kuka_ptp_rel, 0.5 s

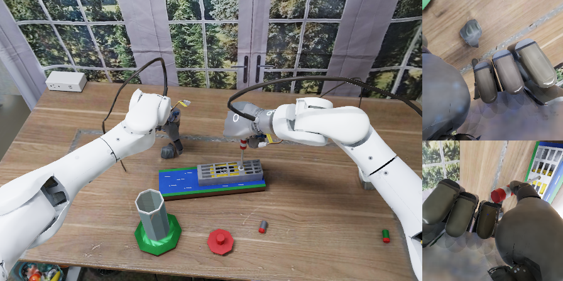R joints -13 -45 -38 -103 -60 44 36, 603 -105 197, 47 -27 -84, -62 -78 -10, 12, tips -52 -152 228, -54 -177 230, -27 -144 133, -6 -146 124, 10 -148 125. L joints -4 23 68 -72 40 31 -50, 673 106 86, -26 10 -96, 93 30 -22, 74, tips -75 123 224, -76 213 224, -29 150 123, -9 152 120, 9 156 115. Camera 20 -27 878, 65 1 -76, 2 -100 0

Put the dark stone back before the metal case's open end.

R: GRIP(0.0)
L: PTP_REL {A1 -2.97, A2 -1.37, A3 9.83, A4 2.46, A5 5.72, A6 -2.94, A7 5.96}
L: GRIP(67.4)
L: SET_thumb({thumb_x 1.8, thumb_y 3.8, thumb_z 0.4})
L: SET_index({index_x 1.8, index_y -3.6, index_z 0.6})
